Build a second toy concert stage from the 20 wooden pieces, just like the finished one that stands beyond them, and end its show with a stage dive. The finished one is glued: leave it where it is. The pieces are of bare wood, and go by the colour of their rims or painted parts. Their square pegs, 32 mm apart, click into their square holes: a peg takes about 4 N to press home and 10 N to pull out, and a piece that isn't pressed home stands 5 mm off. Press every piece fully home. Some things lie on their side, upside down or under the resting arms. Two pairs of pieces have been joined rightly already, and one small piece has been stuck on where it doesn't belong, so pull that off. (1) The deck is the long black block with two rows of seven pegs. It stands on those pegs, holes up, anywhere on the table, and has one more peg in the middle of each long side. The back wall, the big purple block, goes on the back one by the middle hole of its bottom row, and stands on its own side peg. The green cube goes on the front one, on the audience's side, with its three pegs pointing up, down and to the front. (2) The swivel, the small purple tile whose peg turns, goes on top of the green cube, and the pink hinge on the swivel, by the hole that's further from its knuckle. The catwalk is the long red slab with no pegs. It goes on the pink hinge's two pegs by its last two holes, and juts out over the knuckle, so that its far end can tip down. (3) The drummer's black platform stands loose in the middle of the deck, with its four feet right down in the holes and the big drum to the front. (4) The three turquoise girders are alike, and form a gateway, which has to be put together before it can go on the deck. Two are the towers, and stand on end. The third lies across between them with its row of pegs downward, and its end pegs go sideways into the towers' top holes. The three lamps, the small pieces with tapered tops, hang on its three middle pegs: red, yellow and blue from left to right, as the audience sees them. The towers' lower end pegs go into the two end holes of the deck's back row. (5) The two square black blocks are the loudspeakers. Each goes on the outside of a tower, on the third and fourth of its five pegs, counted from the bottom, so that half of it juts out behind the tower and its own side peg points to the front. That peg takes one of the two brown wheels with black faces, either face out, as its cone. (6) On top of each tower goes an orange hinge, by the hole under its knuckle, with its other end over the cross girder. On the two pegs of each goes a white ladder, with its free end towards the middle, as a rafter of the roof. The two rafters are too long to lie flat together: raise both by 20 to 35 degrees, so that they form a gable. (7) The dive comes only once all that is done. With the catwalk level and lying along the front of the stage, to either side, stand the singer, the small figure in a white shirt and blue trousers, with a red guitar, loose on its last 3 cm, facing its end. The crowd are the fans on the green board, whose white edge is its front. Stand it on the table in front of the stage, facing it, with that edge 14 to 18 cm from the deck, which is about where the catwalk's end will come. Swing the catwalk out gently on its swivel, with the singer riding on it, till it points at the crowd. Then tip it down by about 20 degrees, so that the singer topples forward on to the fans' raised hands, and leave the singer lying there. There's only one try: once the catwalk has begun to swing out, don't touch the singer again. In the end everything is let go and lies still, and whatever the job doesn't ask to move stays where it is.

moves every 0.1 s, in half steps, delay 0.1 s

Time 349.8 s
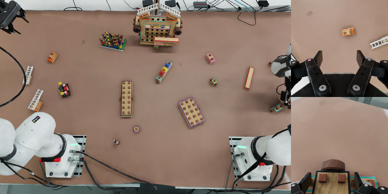C571 R709748327530570435411495454083e641606312 L334687411509599514449516415070e365595290

R484456534 L552506478492484500518
R486410552 L594510459484470498516
R485374564 L626514441478460500500
R493346572516500506500 L647514429474448502500
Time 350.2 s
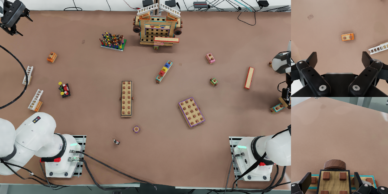C571 R708742331530568433411496455083e642605310 L342688409509599510455513411088e368595289

R503332574526498512500 L653516421472442504500
R517352594538496518500 L653516417470434506500
R527376614546496520500 L649518417468430508500
R533420638548496520500 L647518421466426510500
